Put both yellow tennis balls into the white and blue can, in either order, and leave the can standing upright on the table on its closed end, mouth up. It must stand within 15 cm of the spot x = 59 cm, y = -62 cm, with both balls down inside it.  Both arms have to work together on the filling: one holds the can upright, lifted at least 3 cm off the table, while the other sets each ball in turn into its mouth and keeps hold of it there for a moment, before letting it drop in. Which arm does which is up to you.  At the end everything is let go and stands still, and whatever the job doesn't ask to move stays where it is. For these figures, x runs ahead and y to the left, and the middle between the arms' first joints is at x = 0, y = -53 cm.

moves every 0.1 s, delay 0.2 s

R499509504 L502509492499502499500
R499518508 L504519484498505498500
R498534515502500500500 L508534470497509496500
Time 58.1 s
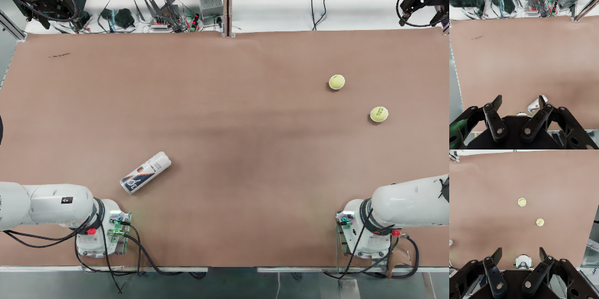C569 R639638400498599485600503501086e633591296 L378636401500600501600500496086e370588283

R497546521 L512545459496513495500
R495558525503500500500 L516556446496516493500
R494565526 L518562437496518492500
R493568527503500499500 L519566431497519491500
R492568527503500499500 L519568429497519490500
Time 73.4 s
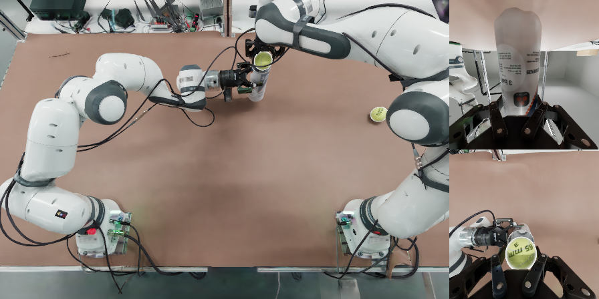C569 R533688413501600499600499500069e606607319 L537707414599487500500501600074e404644347

R498512505
R498509505
R498507506
R498506506
R498506506
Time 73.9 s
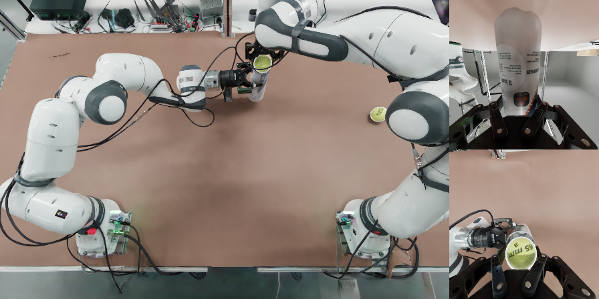C569 R533691413501600499600499500069e605607319 L537707414599487500500501600074e404644347

R498506505
R498506505
R498505505
R498503504
R499501502
hold
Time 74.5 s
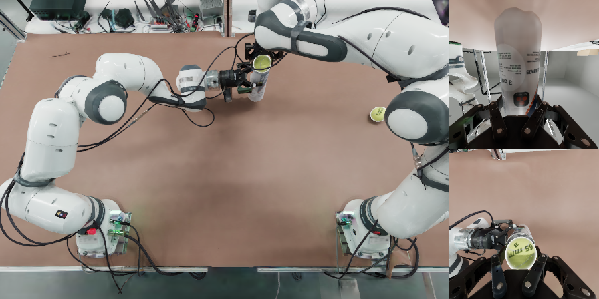C569 R533693414501600500600499501069e605607320 L537707414599487500500501600074e404644347

R500498501
R500498501
hold
hold
hold
R499499499
R499499499
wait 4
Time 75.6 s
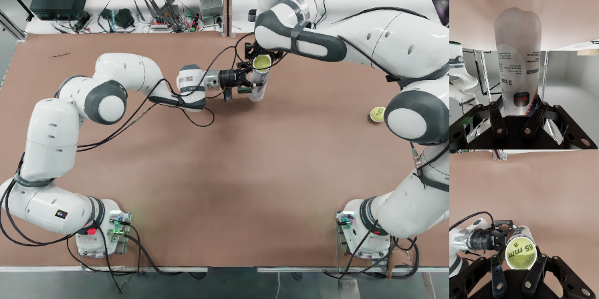C569 R532693414500600501600500501069e605607320 L537707414599487500500501600074e404644347

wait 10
R499500500499500500518
R499499500499500500518
R499498500500500501518
R499498501500500501512
R502487500
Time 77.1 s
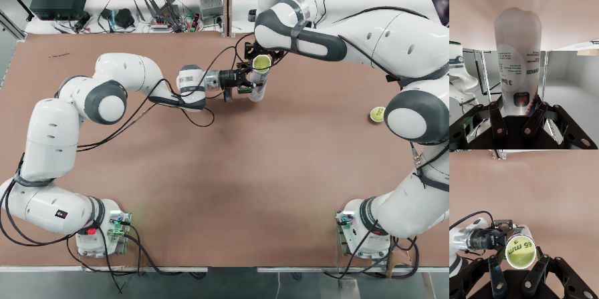C569 R533692414501600500600499501087e605607320 L537707414599487500500501600074e404644347

R505476499
R522466495
R539460491
R563470485
R581481479
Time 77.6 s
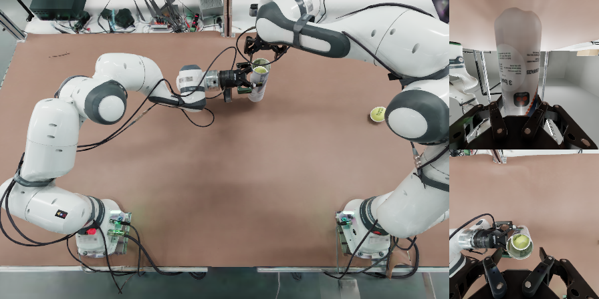C569 R536685416501600500600499501087e608605318 L537707414599487500500501600074e404644347

R591499472
R595510468
R593519467500501503500
R591524467500501503500
R589527468501501504500
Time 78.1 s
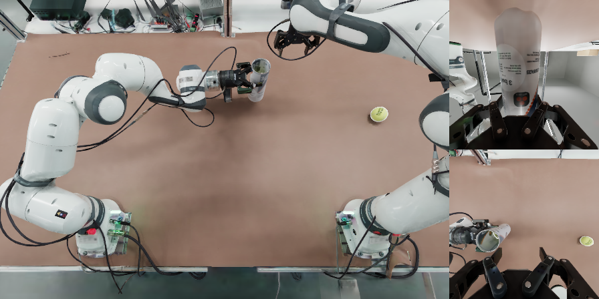C569 R563681413503600499600497502087e617597309 L537707414599487500500501600074e404644347

R587528469501501504500
R585529470501501505500
R583529470501502505500
R582530471502502505500
R581530472502502505500
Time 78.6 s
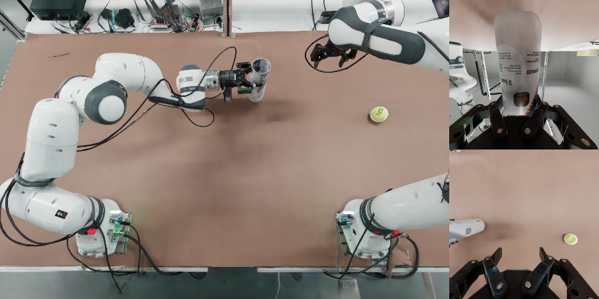C569 R601692406504600498600496503087e627591296 L537707414599487500500501600074e404644347

R580530473502501505500
R580529473502501504500
R579529475503501504500
R579529475503501504500
R578530476503501503500
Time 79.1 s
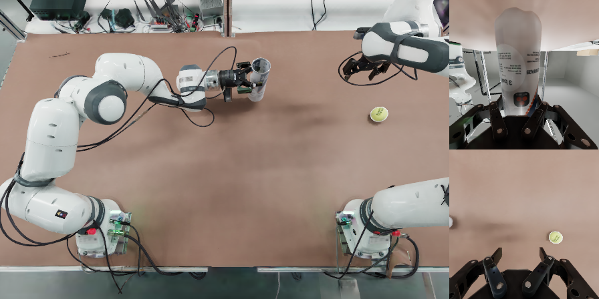C569 R634704399503600497600498502087e632590291 L537707414599487500500501600074e404643346

R578532476503501503500
R573538479503501502500
R569546482503501502500
R555553487
R542556490
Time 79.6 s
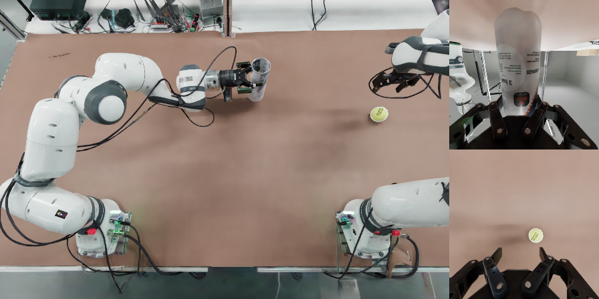C569 R664715392501600498600499502087e637591293 L537707414599487500500501600074e404643346

R523552494501502502500
R511545497502502502500
R502529498502502502500
R500515499503502502500
R499505498503502502500
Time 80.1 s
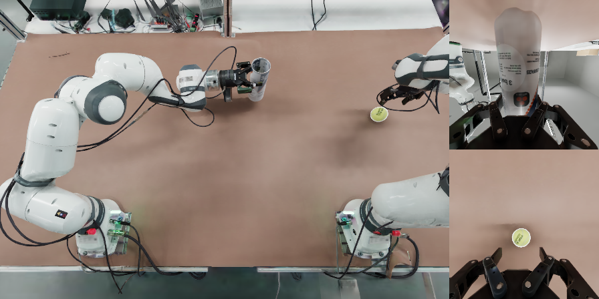C569 R676731390502600497600498503087e640593302 L537707414599487500500501600074e404643346

R498499499503502502500
R498498498503502502500
R498498498503502502500
R498498498503502502500
R499499496
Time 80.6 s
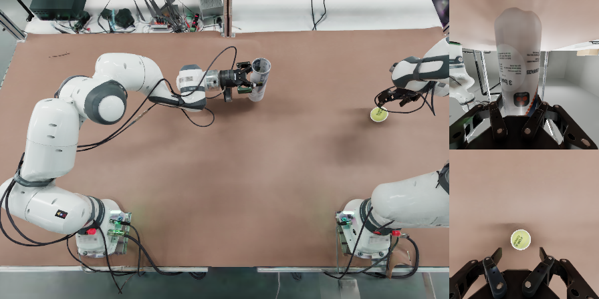C569 R676734390501600498600499502087e640594305 L537707414599487500500501600074e404643346

R498499495
R497498495
R496497497
R497497499
R498498500
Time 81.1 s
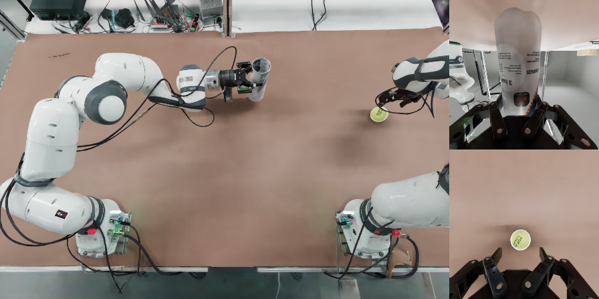C569 R676734389500600500600500501087e640594304 L537707414599487500500501600074e404643346

hold
hold
hold
hold
hold
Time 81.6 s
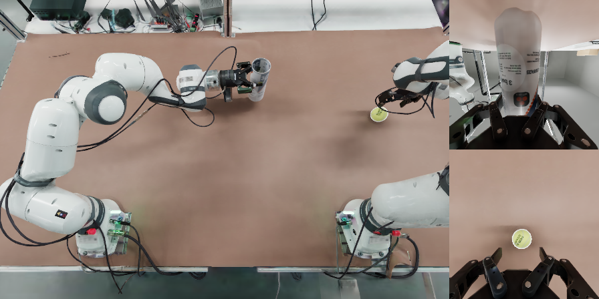C569 R675733389500600500600500501087e640594304 L537707414599487500500501600074e404643346

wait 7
R500515502
R499528503
R500542504
R500552504
R500551503
R500546503
R500534504
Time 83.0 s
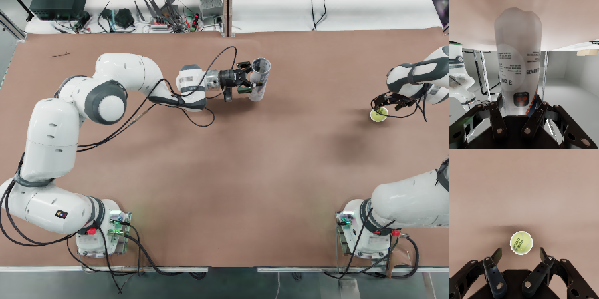C569 R675743389499600500600501500087e640597310 L537707414599487500500501600074e404644346

R501523505
R502512506
R502505506
R502501506
R502500506
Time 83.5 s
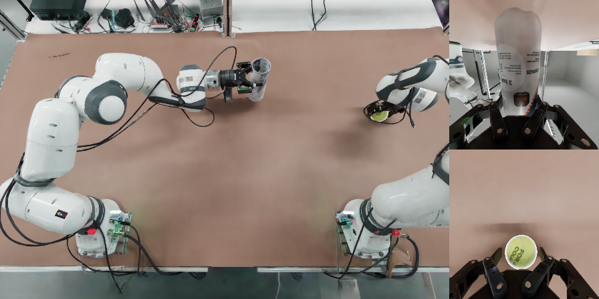C569 R675754389500600499600500500087e641602319 L537707414599487500500501600074e404644347

R501500505
R501501504
R501502502500499500460
R501502501500499500460
R500502501500500500460
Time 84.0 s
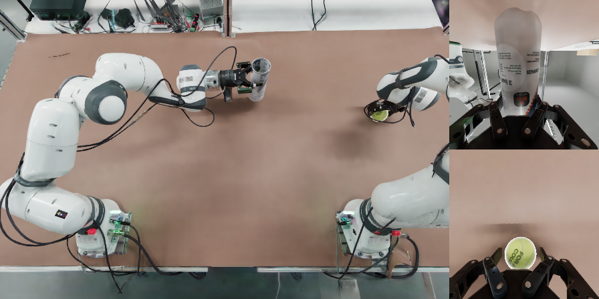C569 R675754390500600500600500501086e641602319 L537707414599487500500501600074e404644347

R500501500500500500460
R500501500500500500460
R500501500500500500460
hold
hold
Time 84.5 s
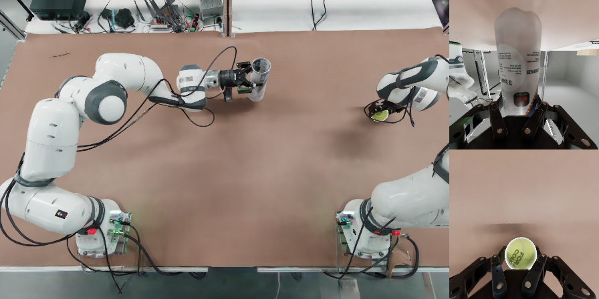C569 R675754390500600500600500501068e642601319 L537707414599487500500501600074e404644347

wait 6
R499489500
R498477501
R491457502
R484438501
R469421500
R457411498
R444412496
R436419495
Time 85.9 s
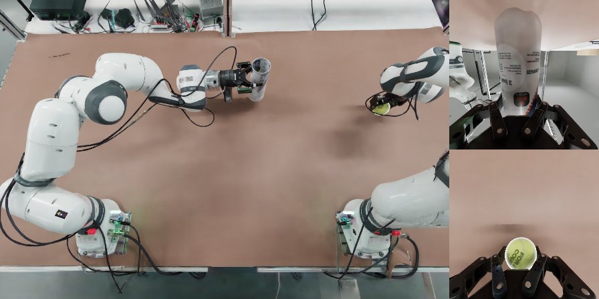C569 R671743394498600501600502502068e640598313 L537707414599487500500501600074e404644347

R431430495498501498490
R429439495498501497490
R429446497498502496490
R431449499498502496490
R432451500498502495490
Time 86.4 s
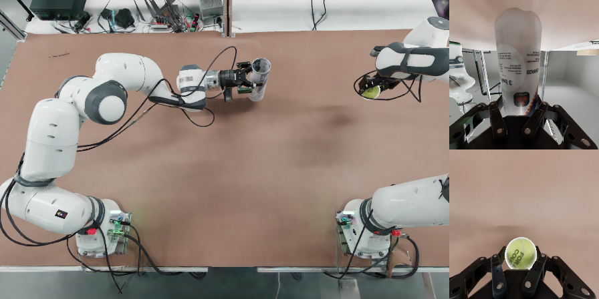C569 R644718398496600501600504503068e634591296 L537707414599487500500501600074e404644347

R433450501498502495490
R434450502499502495490
R435449503499503495490
R436449504499503495490
R436450505499503495490
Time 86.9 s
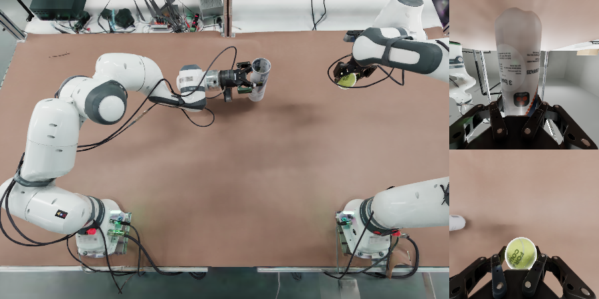C569 R611702403496600500600504504068e629590292 L537707414599487500500501600074e404644347

R435453507499503495490
R434457510499503495490
R432462512499503495490
R431465514499504495490
R429470516499504494490
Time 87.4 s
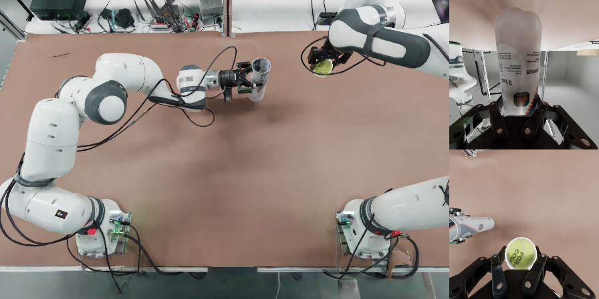C569 R585688405495600500600505504068e625591294 L537707414599487500500501600074e404644347

R429472518499504494490
R430477519500504493490
R431480520501504493490
R439485520501504493490
R446487518501504493490
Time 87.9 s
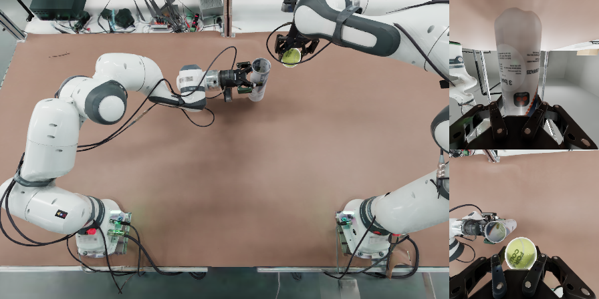C569 R550679409494600499600506504068e616597307 L537707414599487500500501600074e404644347

R460490517501504493490
R471490515502504493490
R488496512503504493490
R500501509503505493490
R508506505503505493490
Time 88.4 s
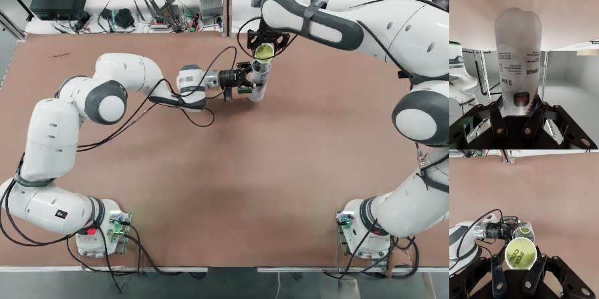C569 R530679413494600497600506505068e607606319 L537707414599487500500501600074e404644347

R512509503503505493490
R512511503504504493490
R512514503504504493490
R512515502505504493490
R513514502505504494490
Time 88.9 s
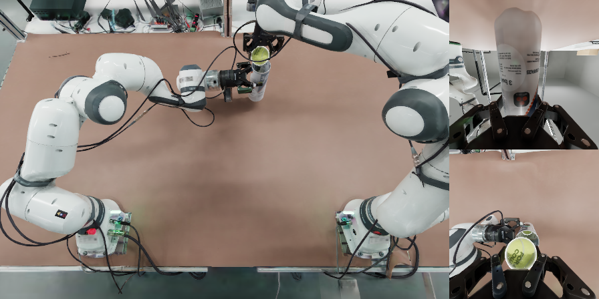C569 R529684414494600495600506504068e605609322 L537707414599487500500501600074e404644347

R513511501505504494490
R514509501505504494490
R514505501504504494490
R515506501504504493490 L500497499
R515505500504504493490 L501496499
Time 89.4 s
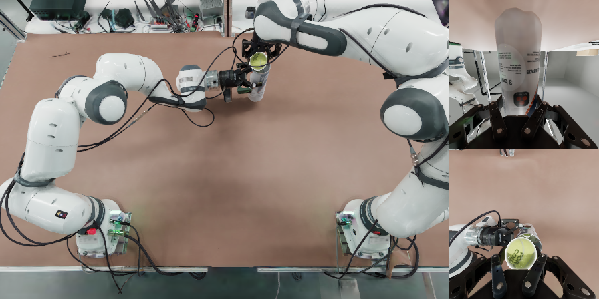C569 R528691414494600496600506504068e605609322 L537708415599488500500501600074e404644347

R515505501504504493490 L501495499
R514503501504504493490 L501495499
R514502501504504493490 L501495500
R514501501504504494490 L501496500
R514501502504503494490 L501496500
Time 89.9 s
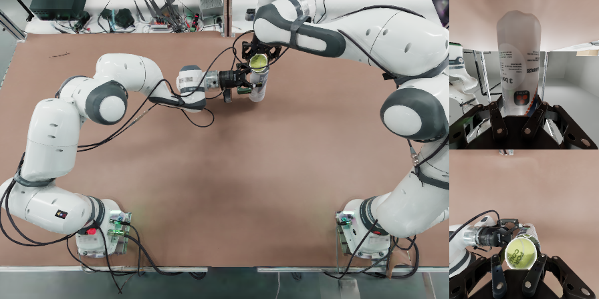C569 R529693414495600496600506504068e605609322 L537708414599487500500501600074e404644347

R514500502504503494490 L501496500
R512499501504503494490 L500497500
R511498501504503495490 L500498500
R511498500503502495490
R511498500502502497490
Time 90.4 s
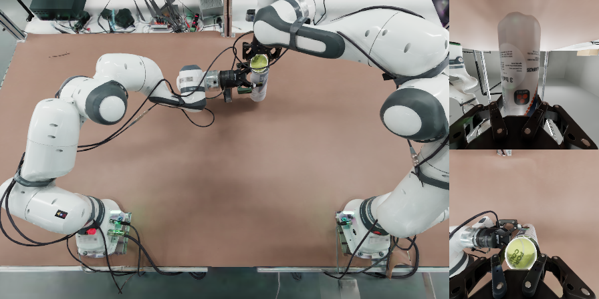C569 R530693414497600497600503503068e605609322 L537707414599487500500501600074e404644347

R510499500
R509499501 L498500501
R508500501 L497501501
R508500501 L497501501
R508500501 L497501501
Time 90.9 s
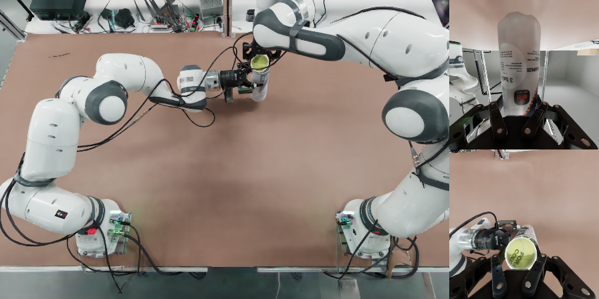C569 R530693414498600500600502501068e605608321 L538707414599487500500501600074e404644346

R508500501 L497501501
R508500501 L497501501
R508500501 L497501501
R508500500 L497501501
R508500500 L498501501
R508500500 L498501500
R508500500 L498501500
R508500500 L498501500
R508500500
R509499499499500498519
R509499499499500498519
R509498499499500498519
R507496498499500498512
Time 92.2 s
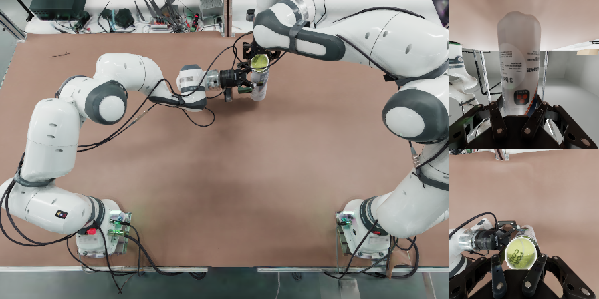C569 R530693415498600500600502501072e605608321 L538707415599487500500501600074e404644347

R500483496 L501503496
R496472493 L504504493
R494457487 L504504494
R493445482 L504503496
R492443476 L504509498500501502490
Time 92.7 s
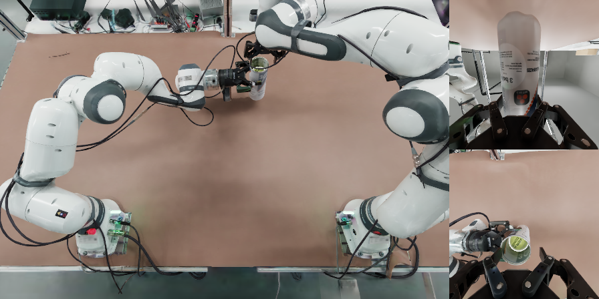C569 R534693415501600500600499500087e605607320 L536706415599487501499501600074e403643347

R491446470 L504516499500501503490
R491457470 L503528500500501506490
R491467471 L502539502500500508490
R491480478498499502500 L502541503500500507490
R492488483497499502500 L503537503500500505490
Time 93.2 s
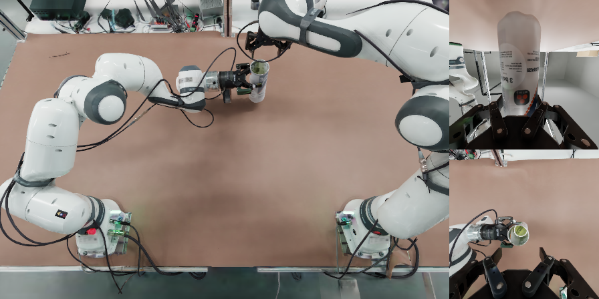C569 R534675408502600502600498500087e607603314 L537710413599490500500501600074e404644347

R492493487497499502500 L504530504501501503490
R492494489497500502500 L505524506
R491494490497500503500 L506518508
R491493490497499503500 L506514509
R492493491498499503500 L507511508
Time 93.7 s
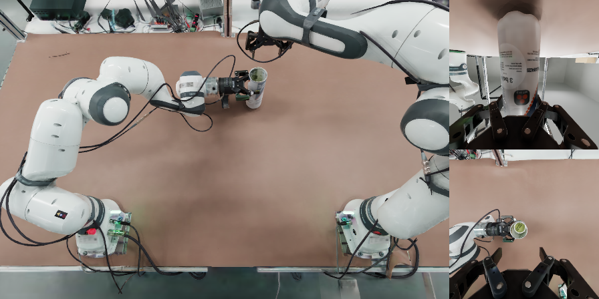C569 R534674407503600502600497500087e608601312 L536719412600493500500503600074e405647347

R493493493498500503500 L506510508
R496495496 L506510507
R498497499 L506510507
L505510508501500502514
R500501502 L504510508500500502512
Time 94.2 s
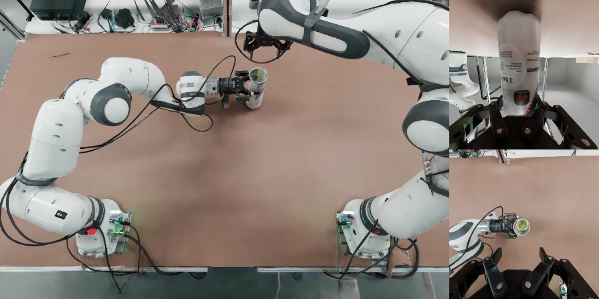C569 R532672404500600500600500501087e608601312 L536719412600493500501502600074e405648347

R500501502 L502510508500499502512
R500501502 L502510508500499502509
R499501501 L502504507
R499501501 L502498505
R499501501 L501495503
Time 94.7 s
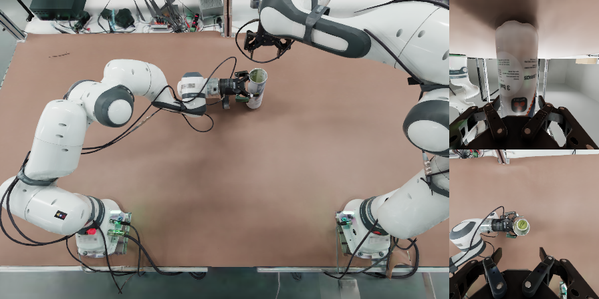C569 R532672404500600500600500500087e608601312 L537723413600494500500501600086e406650348

R499501501 L500495502
R499501501 L499496500
R499501501 L499497498
R499501502 L499498498
R499501502 L499498498
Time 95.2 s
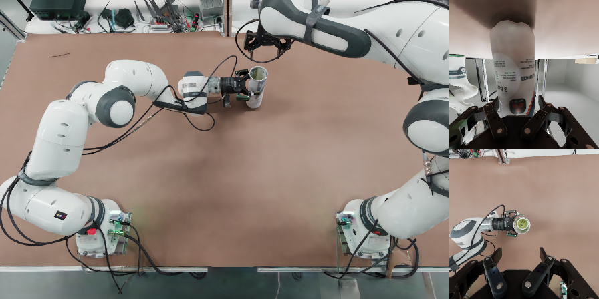C569 R532672404500600500600500500087e608601312 L538722415600494500500501600086e406651348

R499501502 L499498498
L499498498
L499498498
L499499497
L499499497
L499500497
L498501497
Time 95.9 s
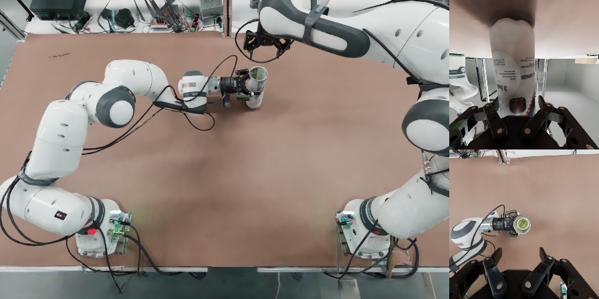C569 R532672404500600500600500500087e608601312 L538722415600494500500501600086e406651348

L498501498
L498500499
hold
hold
hold
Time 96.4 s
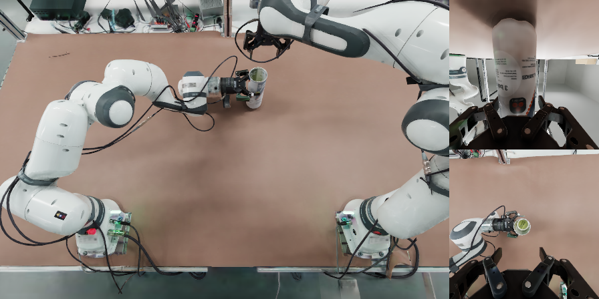C569 R532672404500600500600500501087e608601312 L538722414600495500500501600086e406650347

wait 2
L498500498
L497499494
L495499494
L493497495
L490496497
L487495498
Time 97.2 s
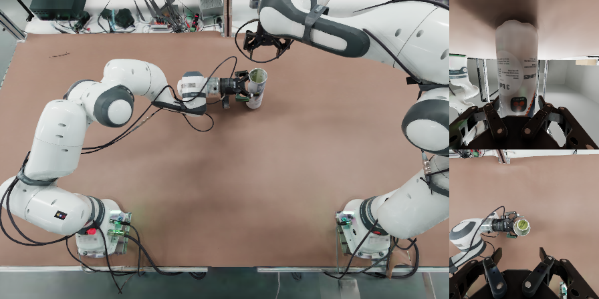C569 R532672404500600500600500501087e608601312 L536722413600496500501502600086e405649347

L483494498
L480493497502500497500
L474491496502500497500
L468490496502501497500
L460486495502501497500
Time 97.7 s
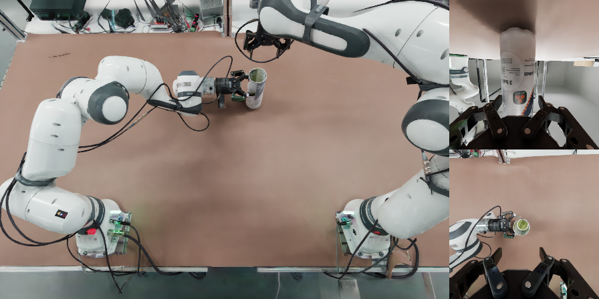C569 R532672404500600500600500501087e608601312 L530722414600496501500503600086e402645348

L455483494502501498500
L454480493502501498500
L457478492
L466480491502501498500
L475483491502501498500
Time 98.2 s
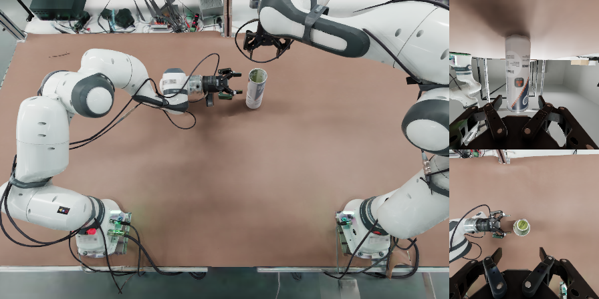C569 R532672404500600500600500501087e608601312 L515718415600496501499503600086e394638348

L487488491502502498500
L495492492502502498500
L500495494503502498500
L502496496503501498500
L502496497503501498500
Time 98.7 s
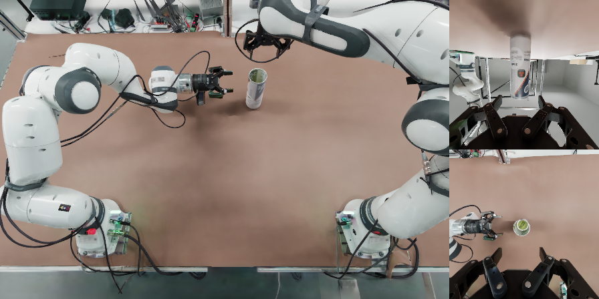C569 R532672404500600500600500501087e608601312 L508715413600496501499504600086e389632347

L502495498502501497500
L502496499502501498500
L501498500
hold
hold
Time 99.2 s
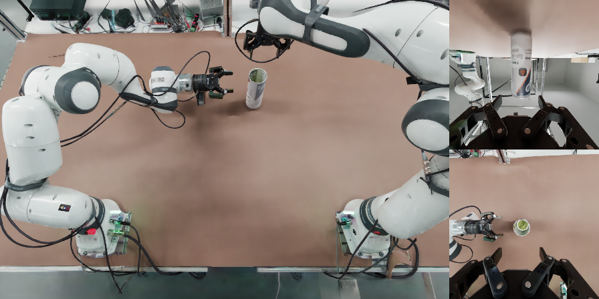C569 R532672404500600500600500501087e608601312 L509714413600495500500502600086e389632347

hold
hold
hold
hold
hold
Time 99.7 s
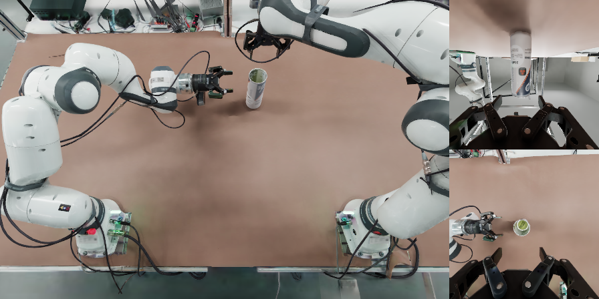C569 R532672404500600500600500501087e608601312 L508713413600494500500501600086e389632347

hold
hold
hold
hold
hold
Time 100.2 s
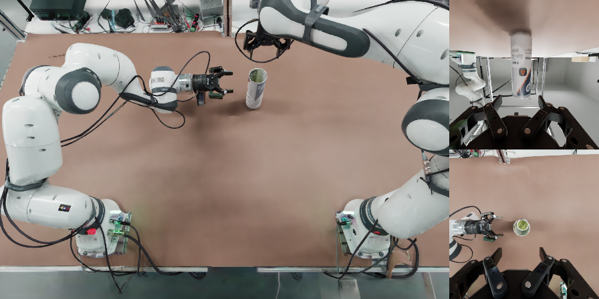C569 R532672404500600500600500501087e608601312 L508714412600494500500501600086e389632347

hold
hold
hold
hold
hold
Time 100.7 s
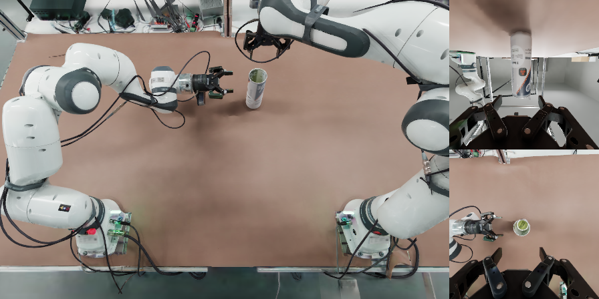C569 R532672404500600500600500501087e608601312 L508714412600494500500501600086e389632347

done
